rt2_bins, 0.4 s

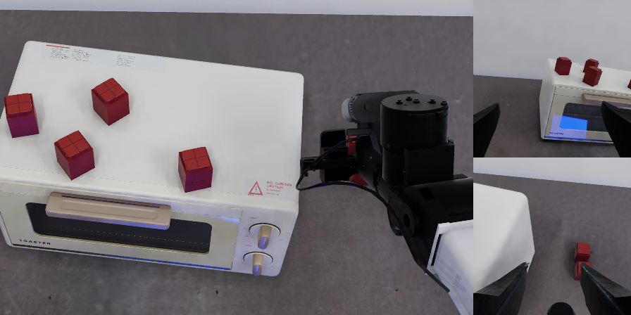R 492 -237 218, 79 8 -61, 11 -99 0, 48. L 244 265 273, 97 -23 -4, -22 -95 20, 93. Camera -2 -6 921, 55 -10 -83, -5 -99 9

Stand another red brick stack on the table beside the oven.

0 111 162 147 128 133 138 124 128 128 128 128 128 128 2
